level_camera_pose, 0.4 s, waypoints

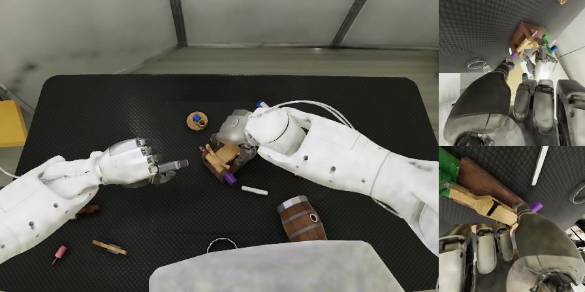R 30 731 325, 1 100 0, 64 -1 -77, 48, tips -46 -68 201, -41 -124 201, -18 -77 99, 1 -78 93, 19 -85 82. L -98 649 249, 68 67 31, 60 -75 29, 31, tips -48 78 197, -46 117 198, -21 74 101, -1 77 95, 18 83 84. Camera 786, 0 91 42, 100 0 0
R508683331501600500564499423048t500500500i500500500m500500500r500500500l500500500 L475662312568567531560425529031t500500500i500500500m500500500r500500500l500500500

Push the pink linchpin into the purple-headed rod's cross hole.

R508664332501600501564500423056t499503500i499496501 L475662312568567531560425529034
